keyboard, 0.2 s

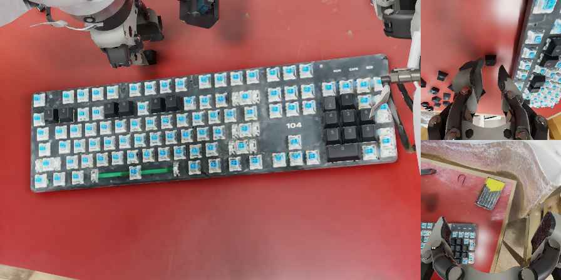R 71 654 345, -4 57 82, 100 -2 6, 121. L -273 817 368, -1 100 -1, 2 -1 -100, 18. Camera 848, -21 94 28, 98 22 0

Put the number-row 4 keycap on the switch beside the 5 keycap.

L> d10 r14 s18 i1 x1
